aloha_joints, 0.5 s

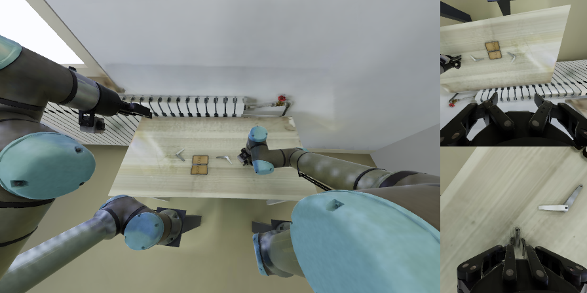R joints 99 -78 132 -144 -91 59, 389 -109 14, 0 0 -100, 75 66 0, 18. L joints 71 -126 112 -103 -83 -13, 375 350 428, 46 -2 -89, 7 100 1, 88. Camera 79 9 770, 47 8 -88, 9 -99 -4
[1.232, -2.199, 1.955, -1.801, -1.444, -0.225, 1.00, 1.731, -1.363, 2.301, -2.509, -1.582, 1.025, 0.21]

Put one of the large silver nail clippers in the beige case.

[1.050, -2.148, 2.093, -1.864, -1.413, 0.198, 1.00, 1.687, -1.434, 2.290, -2.435, -1.517, 0.805, 0.28]
